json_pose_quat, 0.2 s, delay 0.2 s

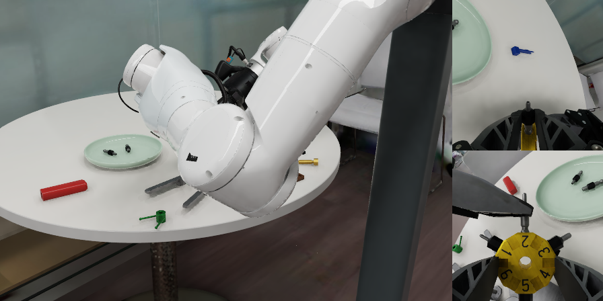R 443 -19 94, 36 74 -57, 64 -64 -42, 52. L 471 9 122, 43 -72 -54, -19 -66 72, 12. Camera -180 770 465, 53 -75 -39, -82 -58 0
{"right": {"position": [0.443, -0.019, 0.094], "rotation": [0.342, -0.849, -0.251, -0.314], "gripper": 0.052}, "left": {"position": [0.471, 0.009, 0.122], "rotation": [0.411, 0.878, 0.004, 0.244], "gripper": 0.012}}

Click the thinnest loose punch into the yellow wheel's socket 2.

{"right": {"position": [0.442, -0.019, 0.093], "rotation": [0.342, -0.850, -0.251, -0.313], "gripper": 0.011}, "left": {"position": [0.463, 0.005, 0.117], "rotation": [0.410, 0.879, 0.002, 0.244], "gripper": 0.000}}
